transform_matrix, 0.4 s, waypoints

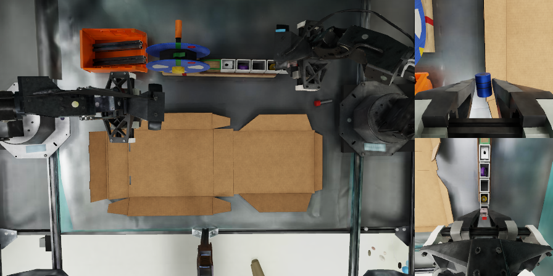R 136 -214 99, 2 26 -97, 100 -2 1, 19. L 21 162 123, 0 -24 -97, -100 2 0, 19. Camera -22 5 864, -3 -1 -100, 0 -100 1
right matrix: 0.012 1.000 0.016 0.136 0.966 -0.016 0.260 -0.214 0.260 0.013 -0.966 0.099; gripper: 0.019
left matrix: -0.023 -1.000 -0.003 0.021 -0.971 0.023 -0.237 0.162 0.237 -0.002 -0.972 0.123; gripper: 0.019

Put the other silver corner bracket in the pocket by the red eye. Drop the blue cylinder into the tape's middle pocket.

right matrix: 0.019 1.000 0.012 0.137 0.967 -0.021 0.255 -0.214 0.255 0.007 -0.967 0.096; gripper: 0.000
left matrix: -0.023 -1.000 -0.003 0.021 -0.971 0.023 -0.237 0.162 0.237 -0.002 -0.971 0.124; gripper: 0.000
